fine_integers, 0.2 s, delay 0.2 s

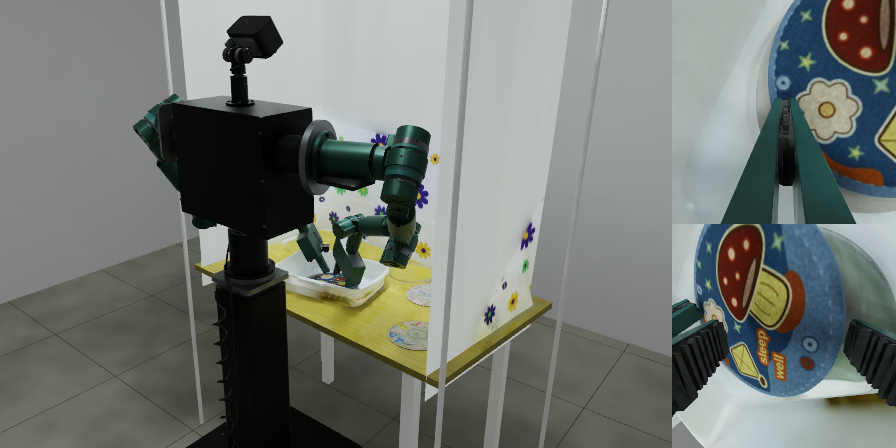R 413 68 46, 22 42 -88, -40 -78 -48, 80. L 478 196 32, 26 -36 -89, -82 -58 -1, 0. Camera -992 -1085 917, 72 60 -34, 64 -77 0
41305,6839,4604,-25814,6245,-1580,8000,47769,19631,3156,25488,-13237,6071,0

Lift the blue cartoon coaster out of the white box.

41322,7100,5902,-25334,6025,-1631,7932,47754,19622,3157,25491,-13242,6065,0
